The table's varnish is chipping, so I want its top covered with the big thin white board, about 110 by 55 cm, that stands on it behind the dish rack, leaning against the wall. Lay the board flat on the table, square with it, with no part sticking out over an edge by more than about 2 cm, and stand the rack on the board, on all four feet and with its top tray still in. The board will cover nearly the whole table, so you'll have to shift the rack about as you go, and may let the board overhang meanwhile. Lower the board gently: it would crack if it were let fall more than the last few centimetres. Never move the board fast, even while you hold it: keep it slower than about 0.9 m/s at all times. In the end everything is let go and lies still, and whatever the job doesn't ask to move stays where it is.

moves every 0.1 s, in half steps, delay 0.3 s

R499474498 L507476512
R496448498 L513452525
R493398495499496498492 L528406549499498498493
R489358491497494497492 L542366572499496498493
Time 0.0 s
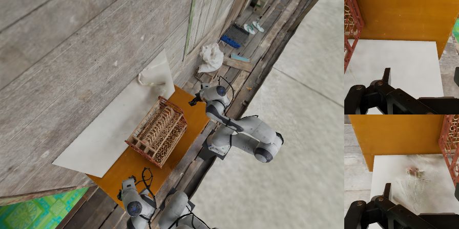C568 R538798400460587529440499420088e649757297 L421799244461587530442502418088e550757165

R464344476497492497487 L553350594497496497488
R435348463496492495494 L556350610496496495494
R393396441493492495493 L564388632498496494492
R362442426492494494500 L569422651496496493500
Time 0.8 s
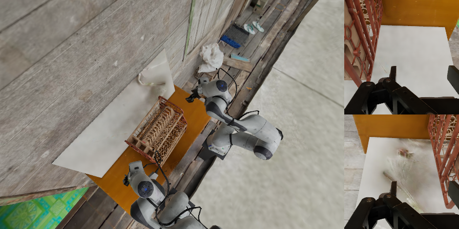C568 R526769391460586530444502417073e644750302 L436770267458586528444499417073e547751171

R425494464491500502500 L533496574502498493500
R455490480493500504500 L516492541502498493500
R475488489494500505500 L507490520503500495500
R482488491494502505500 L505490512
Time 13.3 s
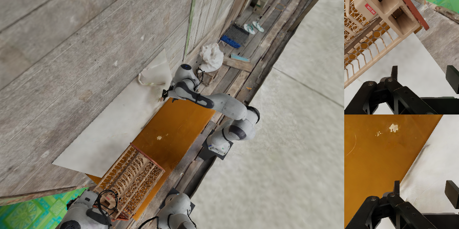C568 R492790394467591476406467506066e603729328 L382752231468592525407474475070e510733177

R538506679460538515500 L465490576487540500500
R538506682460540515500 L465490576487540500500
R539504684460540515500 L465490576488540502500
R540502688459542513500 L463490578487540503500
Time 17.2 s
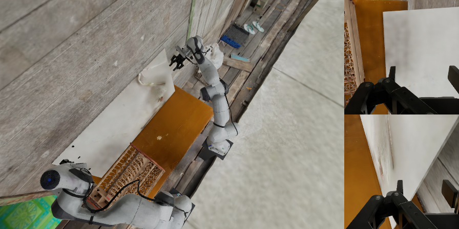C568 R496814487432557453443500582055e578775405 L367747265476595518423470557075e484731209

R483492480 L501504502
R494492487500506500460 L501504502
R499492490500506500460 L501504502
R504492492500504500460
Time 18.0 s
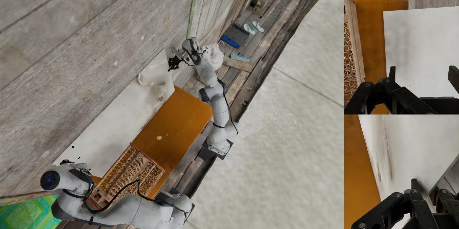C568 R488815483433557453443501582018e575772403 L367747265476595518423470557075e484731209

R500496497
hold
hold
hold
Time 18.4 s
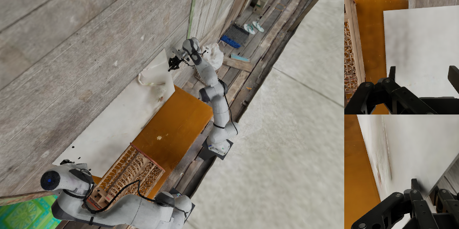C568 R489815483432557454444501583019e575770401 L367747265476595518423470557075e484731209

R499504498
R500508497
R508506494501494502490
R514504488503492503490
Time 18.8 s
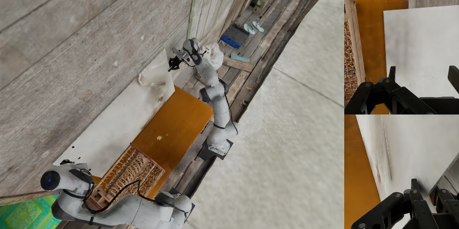C568 R489814482432557455445501584019e575768400 L367747265476595518423470557075e484731209

R529502476504484505490
R546498464507478505490
R561496454507472505490
R571496445507468505490
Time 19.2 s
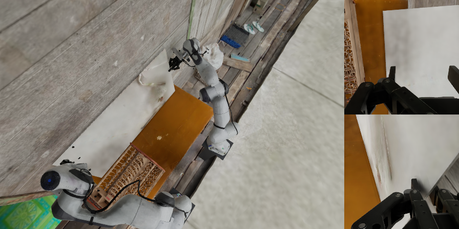C568 R490814482432557455445500583019e576767400 L367747265476595518423470557075e484731209

R576498441504466505483
R576500441505466506484
R576502441504468505486
R575502443504468505487
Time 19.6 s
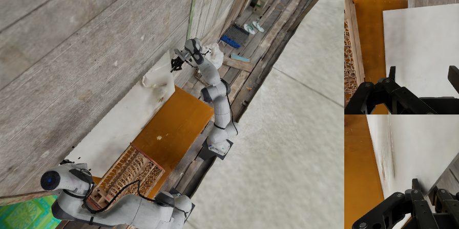C568 R495813478434557451437494578015e578764398 L367747265476595518423470557075e484731209

R568504448503472503488
R562504453503474503489
R552504462500478503491
R544502465498482501492
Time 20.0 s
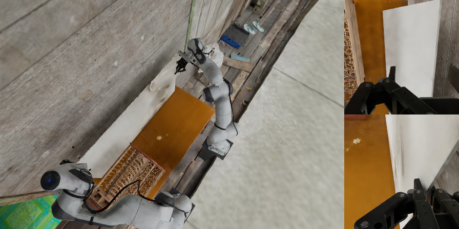C568 R504812471440557445427489568010e580760396 L367747265476595518423470557075e484731209

R535500473494488500493
R529498478493492498493
R524496482493494498493
R523496484490494498493
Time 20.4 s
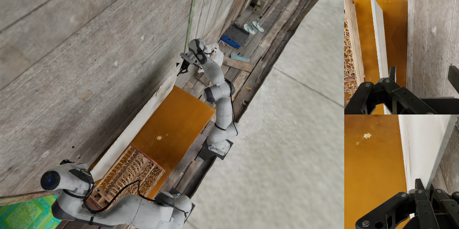C568 R509813467443558442422485561007e581757394 L367747265476595518423470557075e484731209

R523494484490494498493
R521494485492494496493
R520494486493496498493
R515494490493496498493
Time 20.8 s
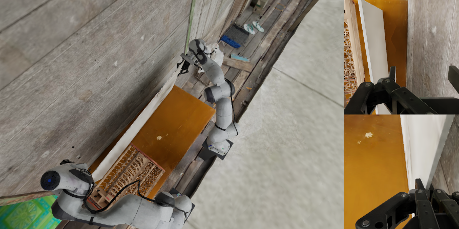C568 R510813467444558442422484560007e582757394 L367747265476595518423470557075e484731209

R512496493493498498493
R509496495
hold
hold
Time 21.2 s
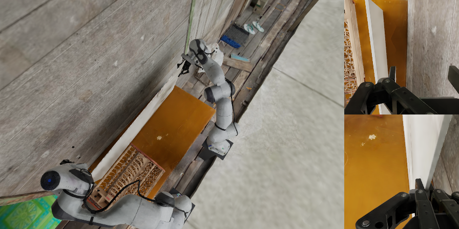C568 R512813465445557439421486559007e582757394 L367747265476595518423470557075e484731209

R497502505
R495502507
R495502507
R495502507
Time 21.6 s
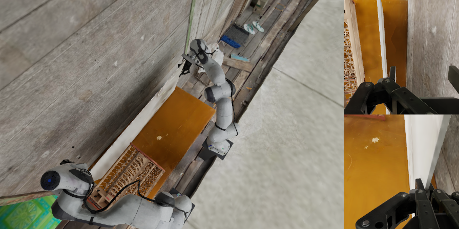C568 R513813464445556438420487559007e583757394 L367747265476595518423470557075e484731209

R495504507
R497504505
R497504505
R498504504
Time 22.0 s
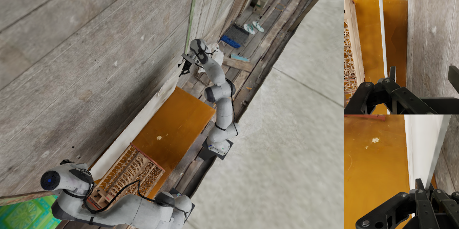C568 R513812464445556438420488559007e583757394 L367747265476595518423470557075e484731209

R498502504
hold
hold
hold
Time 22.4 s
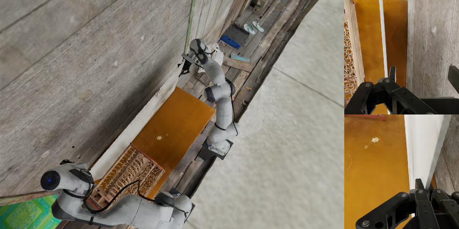C568 R513812464445556438420488559007e582757395 L367747265476595518423470557075e484731209

L512504490
L526510478501498502500
L550524463
L573536450504498499500
L566556460501498492489
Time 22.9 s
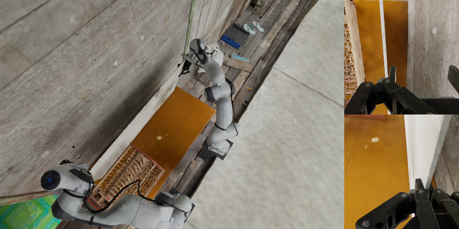C568 R512812464445556438420488559007e582758395 L367747264475595517423470557075e485731208

L550570476497500484489
L526574491496500483483
L507570502491498484493
L498556504493498485491
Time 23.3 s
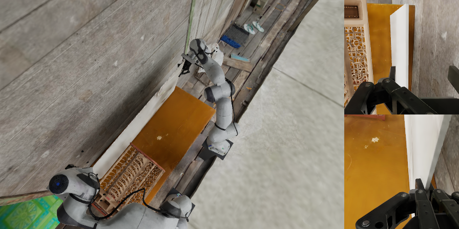C568 R512812464445556438420488559007e582758395 L373752258476596515422472556070e490730199

L493542504493498488500
L491524502495496491460
L493514501496496493460
L493506498499498493460
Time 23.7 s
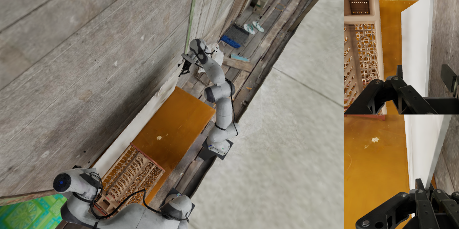C568 R512812464445556438420488559007e582758395 L376761258482598512421479558056e491730198

L495502497500498494460
L495500497500498494475
L495500497500498494486
L496500498500498494493
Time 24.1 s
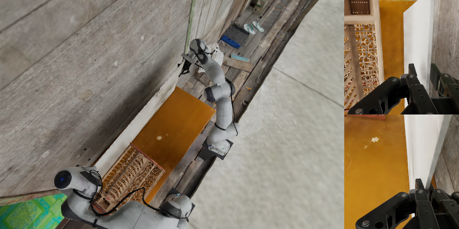C568 R512813465445556438420488559007e582758395 L376764258483598510421481558019e490730199

L496500498500498494493
L495500497499498496493
L495500497
L495500497
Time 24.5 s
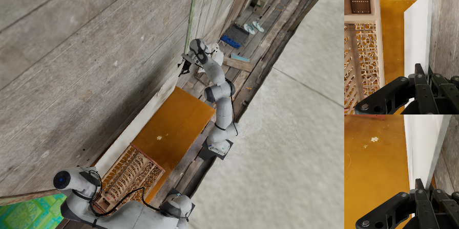C568 R512813465445556438420488559007e582758395 L376764258485598510420482557006e490730200

L495500497
L496500495
R502502499501500502524 L496498495
R502502499501500502524 L497496497
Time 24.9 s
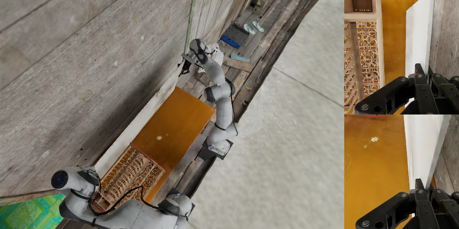C568 R512813465445556438420488559007e582758395 L376764258487599510419483557006e489730201

R503500500501500502540 L496496495
R503498500500498500535 L497496497
R512492508502498499525
R523484518504498499512
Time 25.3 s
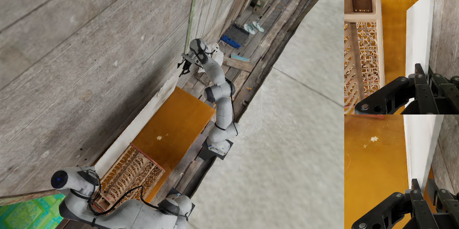C568 R513812465445557439421487559024e582758395 L375764258487599510419484557007e489730202

R545460535510500497509
R565440550515500493506
R565400537528504487506
R555368522540508485500
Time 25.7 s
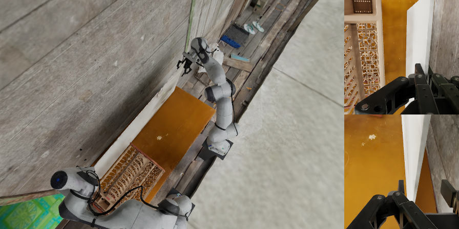C568 R514809468444558441421485560055e584757395 L375764258487599510419484557006e489730202

R537342498549510480500
R524324479556512479500
R518320469559514480500
R517326465559514480500
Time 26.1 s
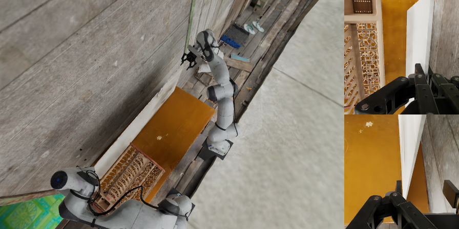C568 R524794476445569453423480561061e587754393 L375764258487599510419484557006e489730202

R502348443553514479500
R488366427550512479500
R450424391536508480500
R420472361524506482500
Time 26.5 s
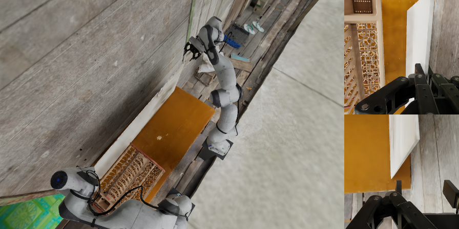C568 R528763474451585483425468559061e589741376 L375764258487599510419484557006e489730202

R399514342514502483500
R393536332510500484500
R397544331507500484500
R404542333507502484500
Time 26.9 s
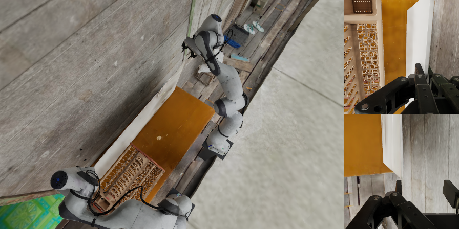C568 R520744461459591505426463556061e591733358 L375764258487599510419484557006e489730202

R408538334507502484500
R409534339509502482500
R410540346509502482500
R409544354507500481500
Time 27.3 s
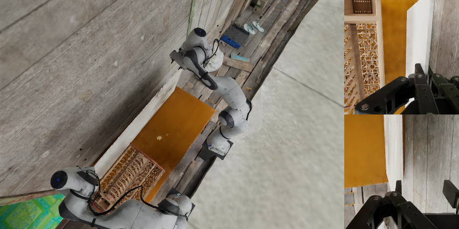C568 R502745436466593510425466556061e593729343 L375764258487599509419484557006e489730202

R431568396503500479500
R453588435498498478500
R476596478493498480495
R488596502490498479495
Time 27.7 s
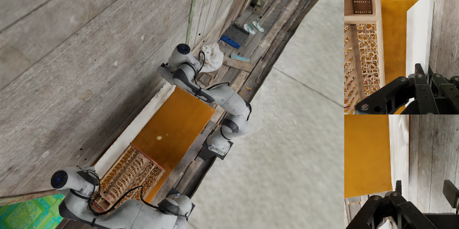C568 R487747413474595515423470557061e594729337 L375764258486599509420484557006e489730202

R492582509491498484494
R491568505493496485500
R494548500494496490460
R498534494496496493460
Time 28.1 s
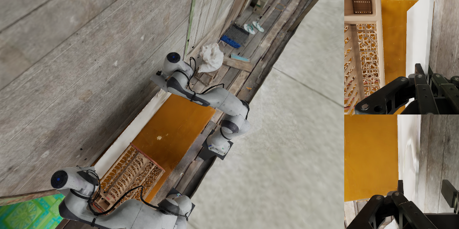C568 R482757407481597513422477558057e592729337 L375764258486599509420484557006e489730202

R501524492499496493460
R501522492499496493462
R501522492499496493479
R501522492499496493485
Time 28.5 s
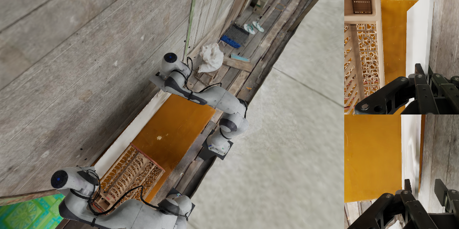C568 R481761409484598511421480559030e590729339 L375763258486599509420483557006e489730202

R499520493498496494494
R499520493498496494493
R499520493496498495493
R499520493496498495493
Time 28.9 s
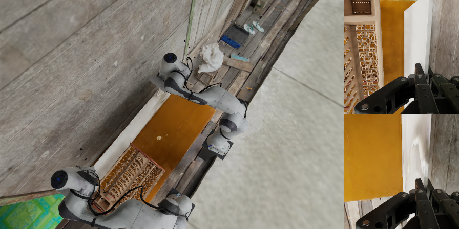C568 R482762408484598511421481558007e590729339 L375763258486599509420483557006e489730202

R499520493
R499520493
R499520493 L503502500
R499512493496498498493 L503496500503500500493
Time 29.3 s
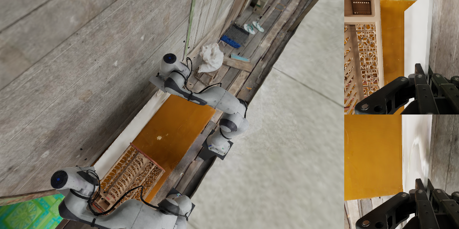C568 R482762408485598512421481558007e590729339 L375763258486599509420483557006e489730202

R498504494497498500493 L503490500503500503493
R499492496500498503493 L503478500505500506493
R499478496501498504493 L503464500506500508493
R499468496 L503456503506500508493
R499460496 L503448503506500508493
R500462497 L505456503505502506493
R500464500 L508468504
R498468501 L510480502
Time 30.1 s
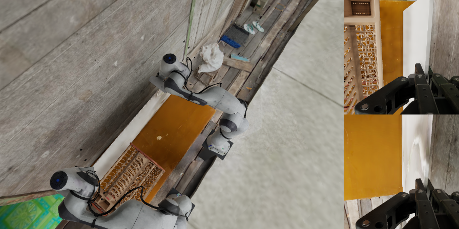C568 R481761408485598512420481557007e590729339 L374761258484598510420481557006e489730202

R498470504 L509486505
R498470504 L509488505
R498470504 L509488505
R497470503 L508492504
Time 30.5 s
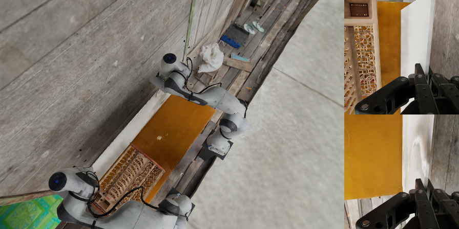C568 R482760407485598512420481557007e590729339 L374758257482598511420479556006e489730201

R495472504502500506493 L507496505
R495474504502500506493 L504502505
R497480503 L504506505
R497484503 L502508506
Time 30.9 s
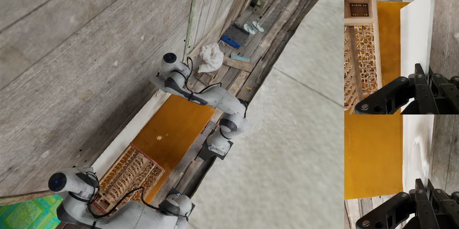C568 R482759407485598512420481557007e589730339 L375756257482598511421479557007e489730201

R497488503 L502510506
R497492500 L502512506
R497496500 L501512504
R497498497 L501510504
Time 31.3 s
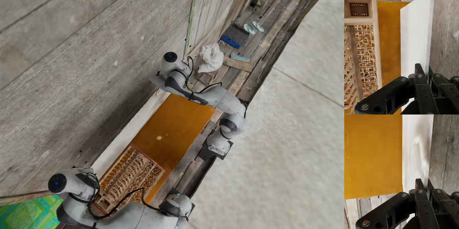C568 R482757408484598512421480557007e589730339 L375755257481597512421478557007e489730200

R497500497 L500508503
R496500495 L498504504
R496500495 L498502504
R496500495 L498502504
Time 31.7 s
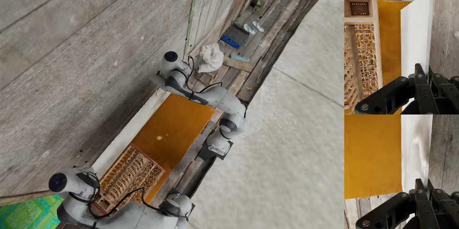C568 R482756408483598513421479557007e589730339 L375756258482598512421478557006e489730201

R496500495 L498502504
R496500495 L498502504
R496500495
R496500495
R496500495
R496500495
R503498510 L509496516
R509494526498498501493 L519492529502498499493
R527494553 L534492555
R541494573500498503493 L547492578501498502493
R558494603501498504493 L563490606503498503493
R568496621502500506493 L573492624504500505493
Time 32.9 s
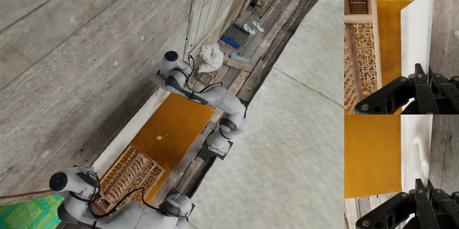C568 R483756410483598513421479557007e590730340 L376756259482598512421478557006e490730201

R573500630502500506493 L579494632502500506493
R573506630501498507493 L581498631502500506493
R568512628501498507493 L581502628501500507493
R566514628501498507493 L577504626502500509493
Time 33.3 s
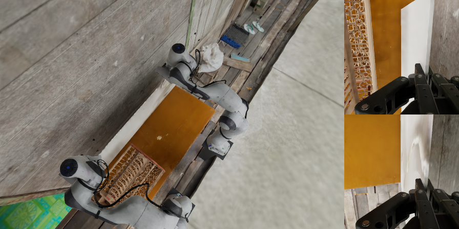C568 R492755425482597515421476557007e591730342 L384756276482597514421477557006e490730203

R563514628501498507493 L573504627502500509493
R561512629501498507493 L568504631502500509493
R561510629501500507493 L564504635502500509493
R560510630501500507493 L559506639501500510493
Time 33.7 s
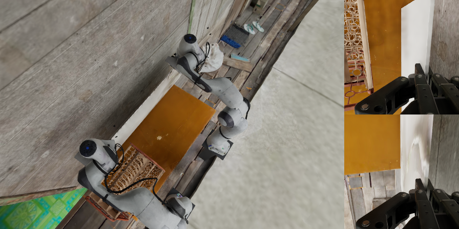C568 R506756445479596517422473557007e592730346 L397756297480596517422474557006e492729205

R559508633501500507493 L556504641501500510493
R559508633501500507493 L553500644501500510493
R559512633499500508493 L554500645499500511493
R561514634499500508493 L553504647499500511493
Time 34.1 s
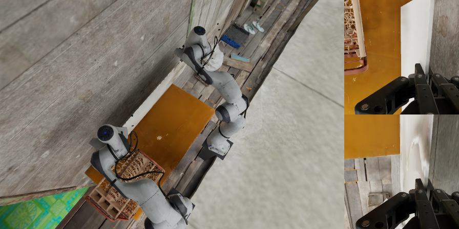C568 R518758465477595519423470556007e590731353 L409759316478596520423471557006e493730210

R556516620498500507493 L548504632498500510493
R552514605 L542504619498500507493
R539510577 L528502592498498507493
R528506555494500502493 L515496571498498507493
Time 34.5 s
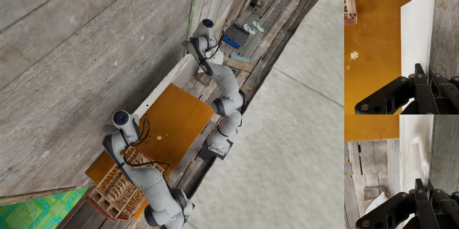C568 R530760485475594521424467556007e588735364 L422761336476595521424468556006e492731220

R510512528494500502493 L500502544497498505493
R501518507493500504493 L489508525497498505493
R495526494493498504493 L483512511497498505493
R497528490493498504493 L482516507498500507493
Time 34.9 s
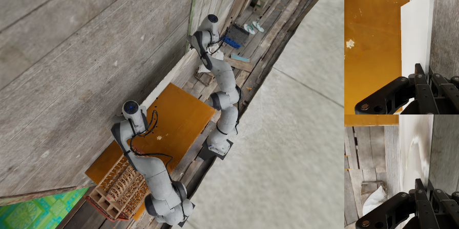C568 R538762499475594523424466556007e586740374 L429763349476595521424468556006e492734229

R495528488494498505493 L482518507498500507493
R497528487494500505493 L481520505498500507493
R496524485494500505493 L481516505498500507493
R497524484494500505493 L481514503498500507493
